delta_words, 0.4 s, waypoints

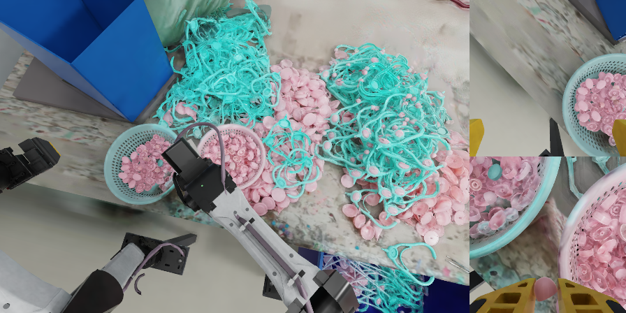R -109 606 126, -27 92 29, 84 8 54, 14. L -434 442 107, -24 89 39, 83 -1 55, 94. Camera 752, 0 96 28, 100 0 0

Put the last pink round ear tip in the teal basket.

R left 129 down 16 away 23 tipaway 2 ccw 8 tipleft 1 close 7 L right 0 tipaway 0
